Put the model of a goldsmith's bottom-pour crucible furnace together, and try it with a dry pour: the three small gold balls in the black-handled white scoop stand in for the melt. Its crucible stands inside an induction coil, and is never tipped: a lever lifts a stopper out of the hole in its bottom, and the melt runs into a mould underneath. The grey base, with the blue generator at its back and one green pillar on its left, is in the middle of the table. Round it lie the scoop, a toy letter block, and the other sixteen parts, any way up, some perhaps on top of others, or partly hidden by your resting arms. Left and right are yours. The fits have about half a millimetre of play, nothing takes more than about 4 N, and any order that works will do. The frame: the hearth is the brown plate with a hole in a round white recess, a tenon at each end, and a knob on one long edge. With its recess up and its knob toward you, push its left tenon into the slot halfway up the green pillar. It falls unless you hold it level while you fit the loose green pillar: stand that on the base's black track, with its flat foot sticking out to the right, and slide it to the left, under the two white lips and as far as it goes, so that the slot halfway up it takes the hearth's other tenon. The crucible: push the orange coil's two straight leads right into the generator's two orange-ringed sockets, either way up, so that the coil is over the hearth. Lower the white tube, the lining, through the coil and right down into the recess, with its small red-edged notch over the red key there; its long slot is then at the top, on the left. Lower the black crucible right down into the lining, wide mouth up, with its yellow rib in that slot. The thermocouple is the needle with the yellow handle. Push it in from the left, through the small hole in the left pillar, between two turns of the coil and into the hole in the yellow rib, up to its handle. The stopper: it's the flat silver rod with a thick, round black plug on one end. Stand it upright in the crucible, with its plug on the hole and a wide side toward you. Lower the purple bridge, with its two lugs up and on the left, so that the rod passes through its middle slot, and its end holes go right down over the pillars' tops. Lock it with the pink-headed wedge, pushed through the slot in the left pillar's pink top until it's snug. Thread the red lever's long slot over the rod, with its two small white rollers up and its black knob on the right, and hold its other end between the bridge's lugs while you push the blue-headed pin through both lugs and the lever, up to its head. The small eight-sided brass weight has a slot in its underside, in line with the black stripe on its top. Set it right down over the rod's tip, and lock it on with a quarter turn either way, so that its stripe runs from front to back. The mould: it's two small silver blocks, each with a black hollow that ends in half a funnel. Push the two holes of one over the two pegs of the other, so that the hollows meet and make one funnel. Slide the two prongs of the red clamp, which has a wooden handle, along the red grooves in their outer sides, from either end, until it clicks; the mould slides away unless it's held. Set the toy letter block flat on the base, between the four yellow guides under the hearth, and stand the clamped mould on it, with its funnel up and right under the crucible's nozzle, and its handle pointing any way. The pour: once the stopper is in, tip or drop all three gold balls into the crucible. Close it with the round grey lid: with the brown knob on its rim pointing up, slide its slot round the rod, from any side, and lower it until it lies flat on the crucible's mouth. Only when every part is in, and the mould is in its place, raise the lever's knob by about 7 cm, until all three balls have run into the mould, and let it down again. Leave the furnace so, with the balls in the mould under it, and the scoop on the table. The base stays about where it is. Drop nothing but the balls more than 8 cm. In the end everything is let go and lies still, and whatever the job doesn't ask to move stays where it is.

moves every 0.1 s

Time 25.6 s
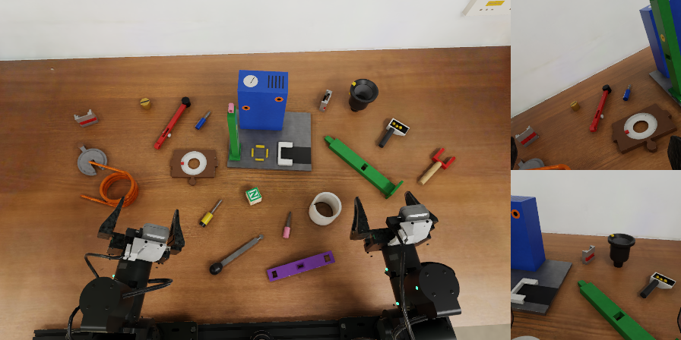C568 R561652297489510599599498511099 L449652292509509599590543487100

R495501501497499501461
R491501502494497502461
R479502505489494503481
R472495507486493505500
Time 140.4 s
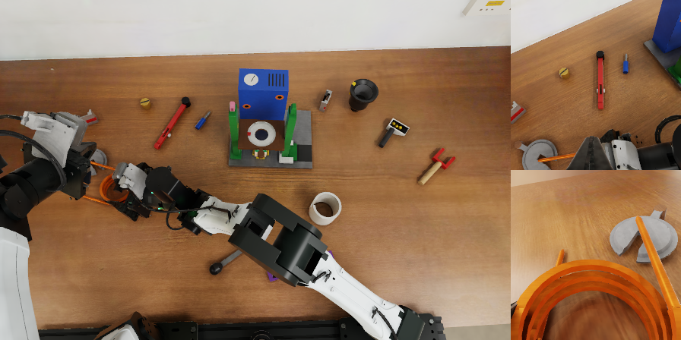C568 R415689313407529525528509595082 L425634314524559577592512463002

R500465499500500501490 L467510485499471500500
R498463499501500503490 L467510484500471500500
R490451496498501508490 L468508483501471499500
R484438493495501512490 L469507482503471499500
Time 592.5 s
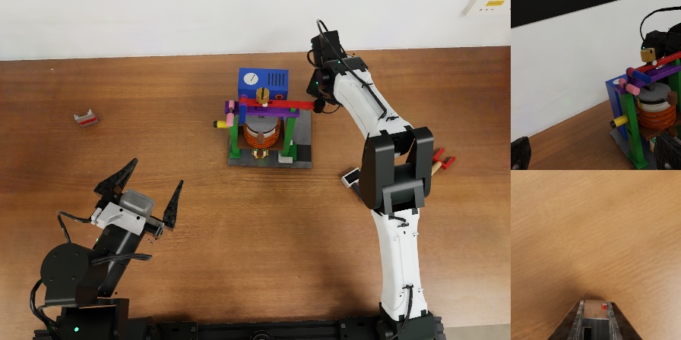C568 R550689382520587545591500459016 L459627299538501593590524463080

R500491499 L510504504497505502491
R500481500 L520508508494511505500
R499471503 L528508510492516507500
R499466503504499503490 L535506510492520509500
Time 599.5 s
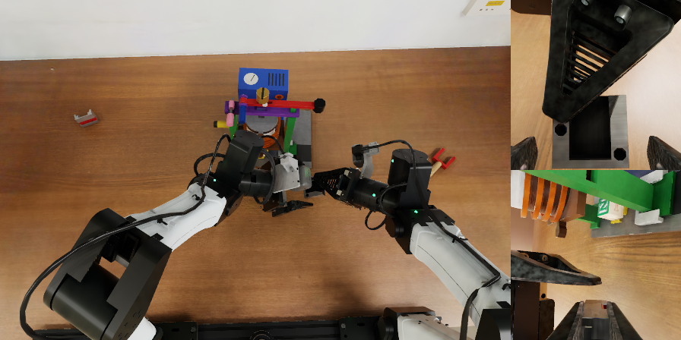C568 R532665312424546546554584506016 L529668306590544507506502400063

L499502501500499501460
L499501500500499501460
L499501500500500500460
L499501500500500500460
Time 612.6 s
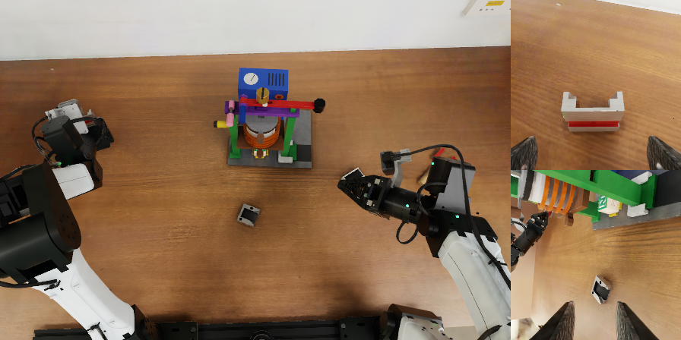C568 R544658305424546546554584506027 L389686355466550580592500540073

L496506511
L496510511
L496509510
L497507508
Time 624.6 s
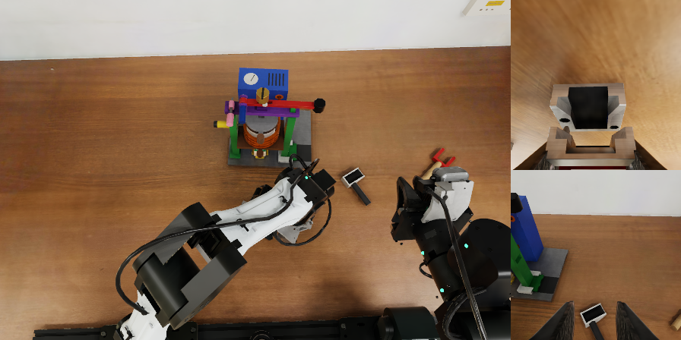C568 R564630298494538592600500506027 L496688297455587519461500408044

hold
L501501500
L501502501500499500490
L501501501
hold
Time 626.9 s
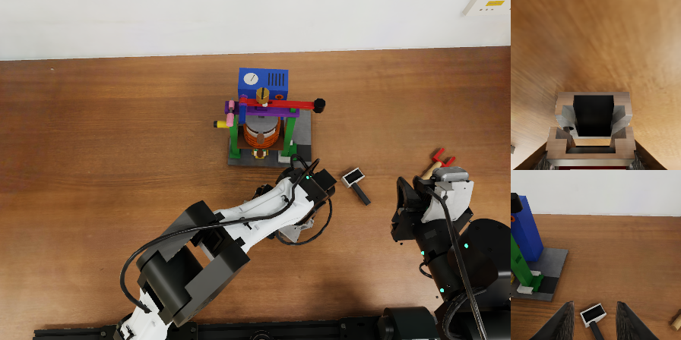C568 R564630298494538592600500506027 L496689298455587519462501408044

L498503498
L498502498
L498502498
L498502498
L498502498
L498502498
L498502498
L498502498
L498502498
L498501498
L498501498
L498501498
L498501499
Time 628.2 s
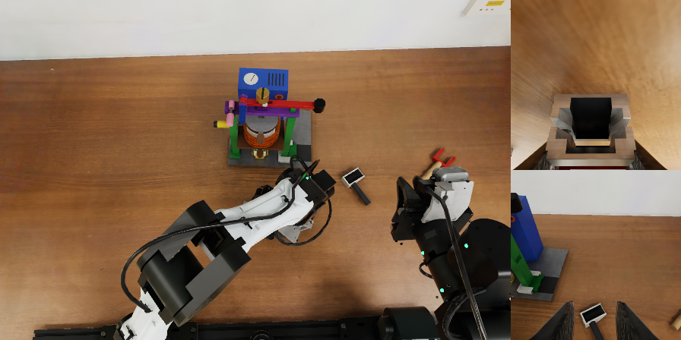C568 R564630298494538592600500506027 L496690298455587519462500408044

hold
hold
hold
L500503500
L500505501
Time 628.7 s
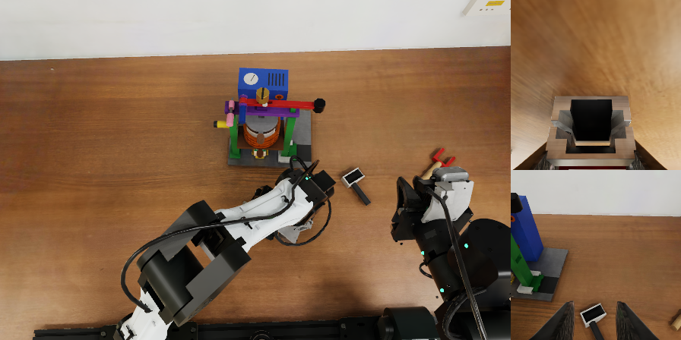C568 R564630298494538592600500506027 L496690298455587519462500408044

L500505500
L500503500
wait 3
L500500500
L500499500
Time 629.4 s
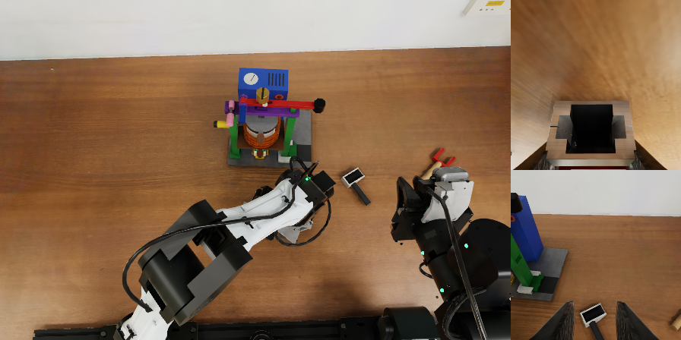C568 R564630298494538592600500506027 L496691298455587519462500408044

L500499500500500500522
L500499500500500500522
L500499500500500500519
hold
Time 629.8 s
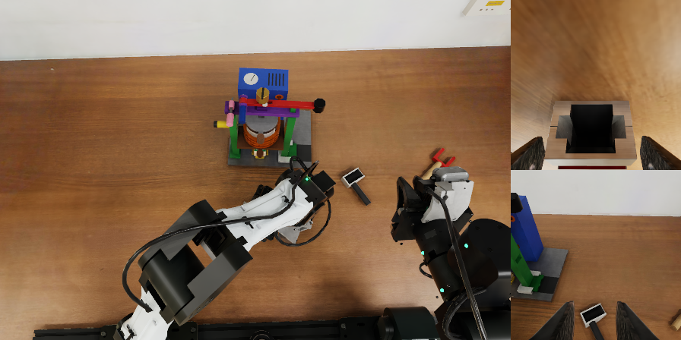C568 R564630298494538592600500506027 L496691298455587519462500408065

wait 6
R504504504499503500500 L503496499
R507507508498505501500 L505493498
R514517516495510503500 L511483497
R521525522492515505500 L516474496
R518524517492513505500 L519478499502501497500
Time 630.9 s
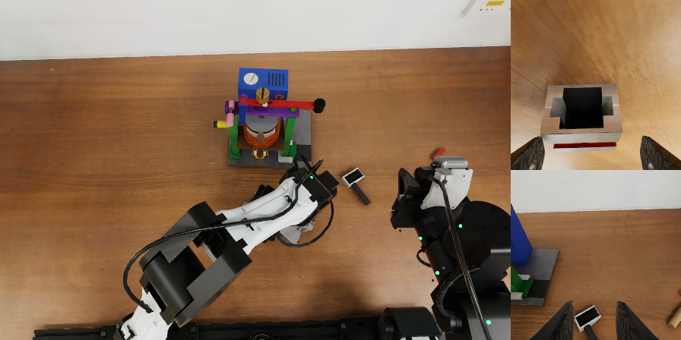C568 R567634303500543590600503499027 L497687296453586518462498408065

R520529515491515505500 L518481499503500496500
R522530515492517505500 L515481498502500497500
R520528513493515504500 L514482499502500497500
R523534511492516504500 L513486501502500496500
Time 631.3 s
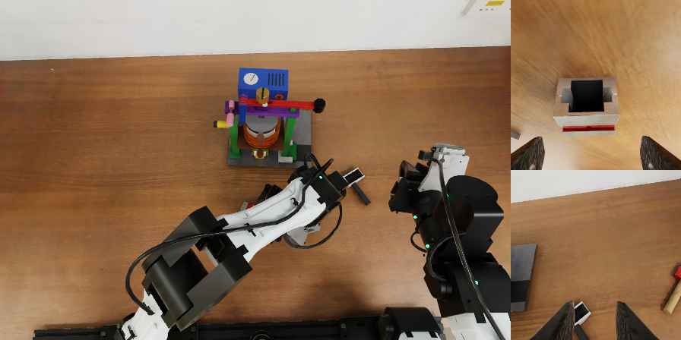C568 R572640309509550586599506487027 L499683295453586518461498408065

R525537511492518504500 L509490501502499497500
R522535507492516504500 L507492501502500497500
R523541504491517504500 L507492501502500497500
R525542503492518503500 L507492501502500497500
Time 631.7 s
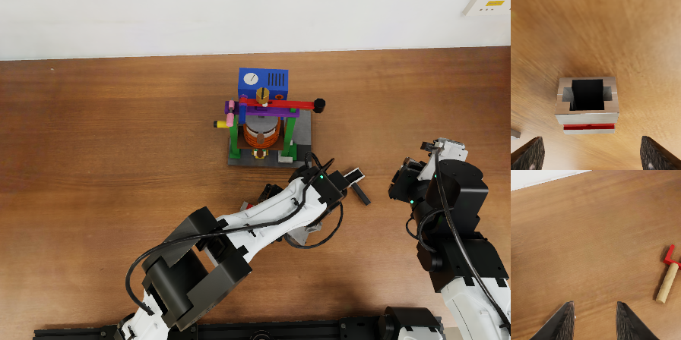C568 R578649314520557580595508470027 L500683295453586518462498408065

R522537501493517503500 L507492501502500497500
R523542498492518503500 L507493502502500498500
R526542498492519502500 L505494501
R524540495492517501500 L503495501
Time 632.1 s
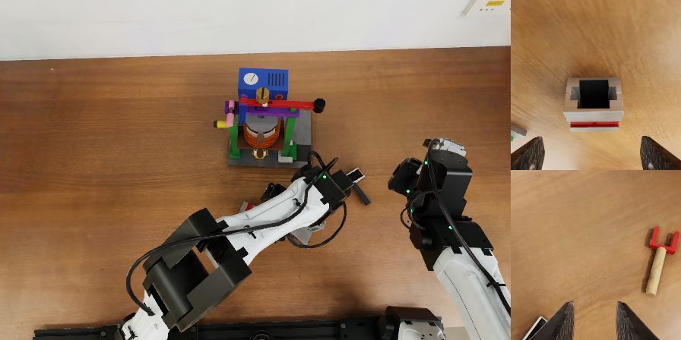C568 R585660317530563571589508455027 L501682296454587519461500408065

R524542491492518501500 L501497500
R525542490493519501500 L500498501
R523540489493518501500
R523541486493517500500
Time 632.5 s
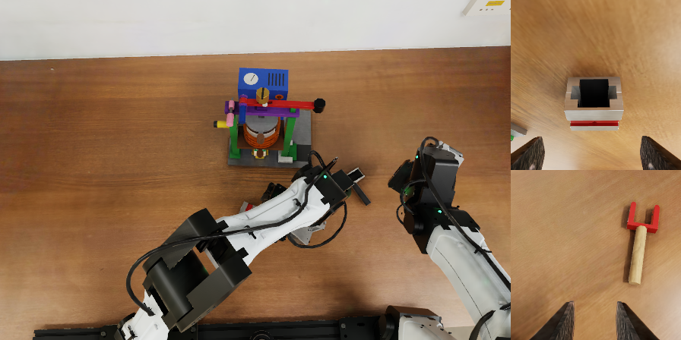C568 R591670317540568561581505442027 L501682296454587519462500408065

R521537486495516499500
R520536485494515499500
R515529484494512499500
R514523488496510499500
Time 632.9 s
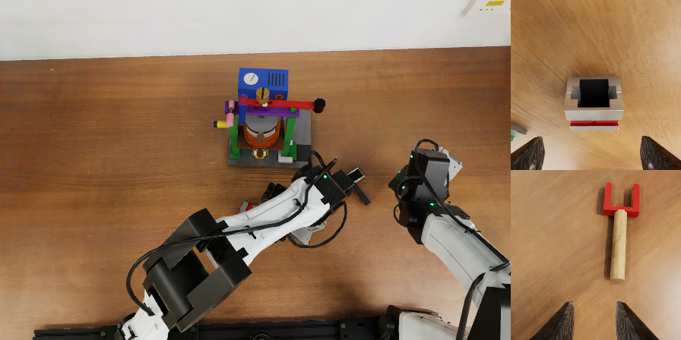C568 R596678316546571554574503433027 L501682296454587519462500408065

R513520491498508498500
R512520491497507499500
R510519489496505499500
R509517490497505499500
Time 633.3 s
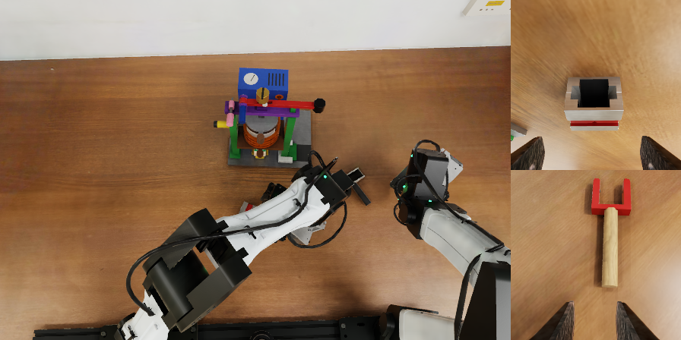C568 R599682317549571551571502429027 L501682296454587519462500408065

R507514491498504499500
R506515491497503499500
R507515492497503499500
R506515492497502499500
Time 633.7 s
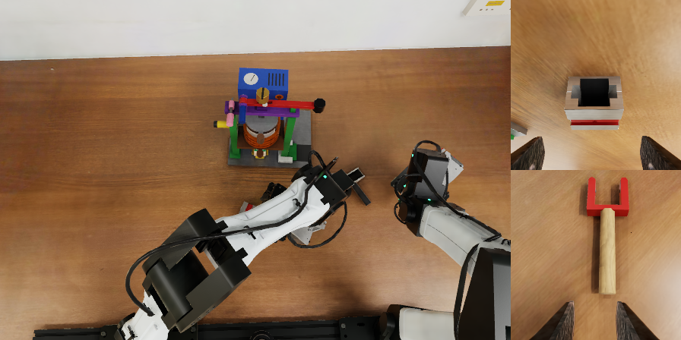C568 R601685318550571550569502428027 L501681296455587519462500408065

R504512492497502499500
R502509492497501499500
R502507491
R502507492
R501506492
R501506492
R501506492
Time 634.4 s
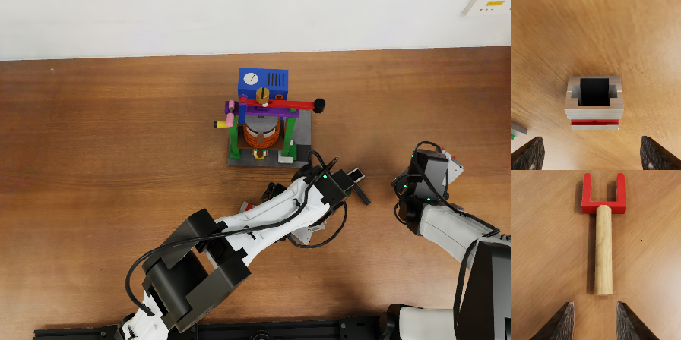C568 R601686317550571549569502428027 L501681296455587519462500408065

R501506493
R501504495
R501502497
hold
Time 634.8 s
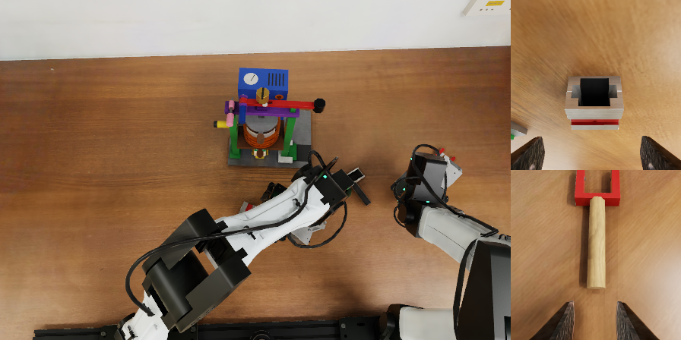C568 R602687316551572548569500427027 L501681296455587519462500408065

hold
hold
hold
R502500506498500501517
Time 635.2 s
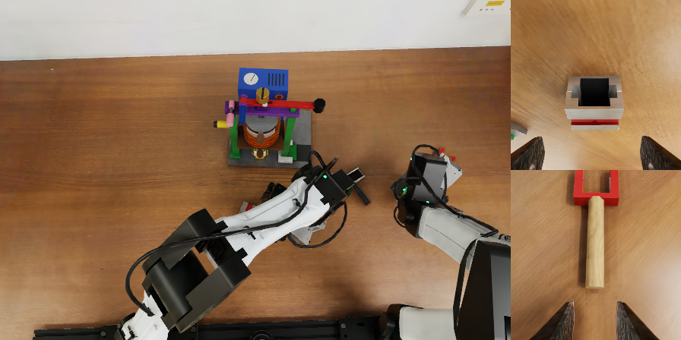C568 R602687315551572547569500427031 L501681296455587519462500408065

R504499511495499503517
R510496523490499507508
R514486540489498511500
R515481547490497514500
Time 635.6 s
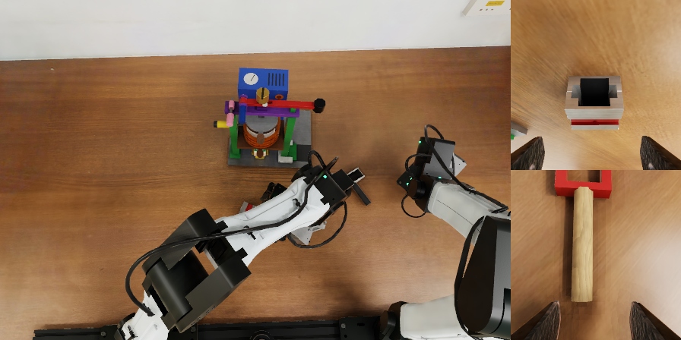C568 R605690316548581533567491426043 L501681296455587519462500408065

R514480545490497516500
R513481538490497518500
R512480534491497519500
R511478528493498521500
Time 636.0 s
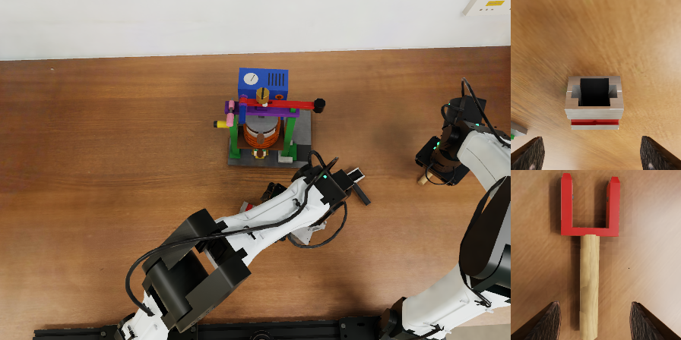C568 R612685325530595512568487428043 L501681296455587519462500408065

R510477524494499521500
R508476519495500522500
R507476515495501522500
R503487514499500517500
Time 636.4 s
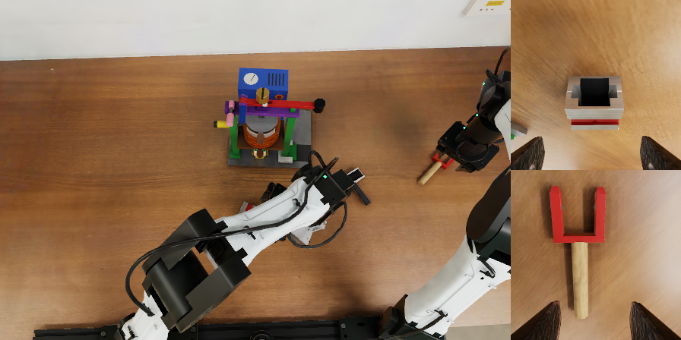C568 R617679327510599498568492427043 L501681296455587519462500408065

R500496514503500512500
R495502511502499510500
R494503509502499507500
R496503510503500505500
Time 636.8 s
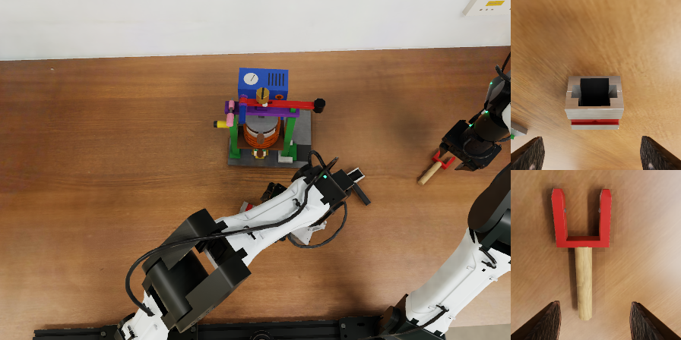C568 R617681327503600496568496427043 L501681296455587519462500408065

R497503508503500504500
R497503508503500503500
R497502507503500503500
R496501505502500503500
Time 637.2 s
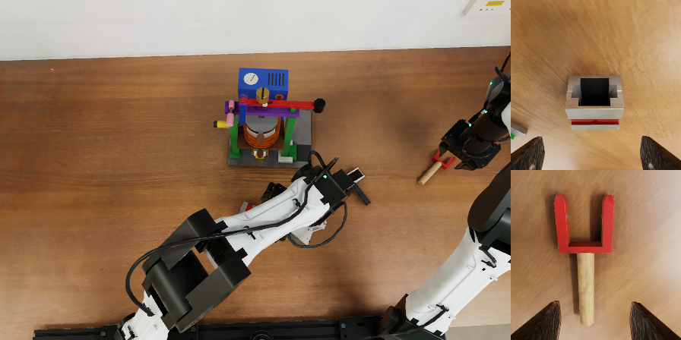C568 R617681328503600498568496427043 L501681296455587519462500408065

R496501504502500503500
R496501504502500503500
R495501504502500504500
R496501503501500503500
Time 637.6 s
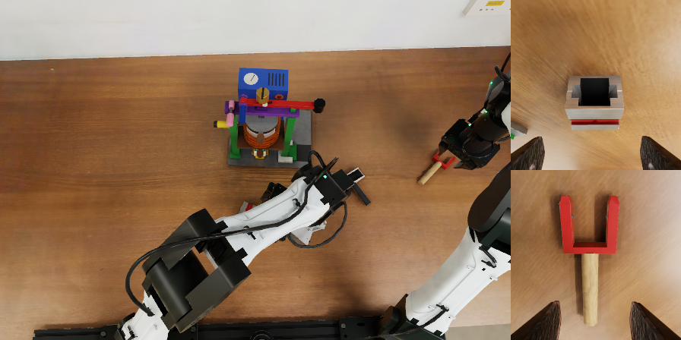C568 R617681329502600499568498427043 L501681296455587519462500408065

R497501502
hold
hold
R500498501
